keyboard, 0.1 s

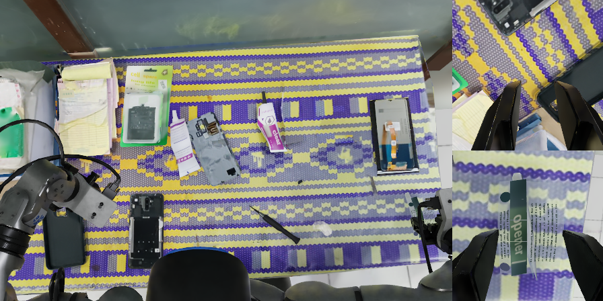R 417 894 48, -6 91 40, 99 1 11, 53. L -259 818 83, 11 99 -8, -55 0 -83, 28. Camera 937, 0 98 21, 100 0 0

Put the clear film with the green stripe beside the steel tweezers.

R> d2 f2 x4
